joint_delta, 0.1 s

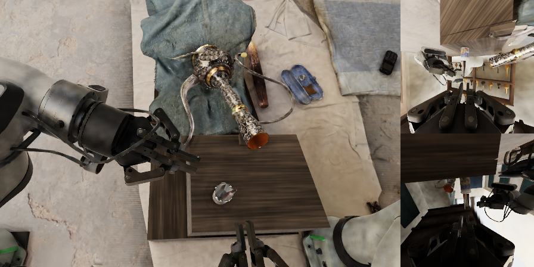R joints 43 -53 86 -148 -48 97 -55, 20 -114 428, 95 13 28, -15 99 4, 13. L joints 8 -53 -51 -157 -123 82 -70, 123 -31 445, -36 -92 -11, 93 -36 -2, 13. Camera -1 -2 885, 37 -10 -92, -4 -100 9

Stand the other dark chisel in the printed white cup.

R501495502497489500502499 L496481519507522505465500
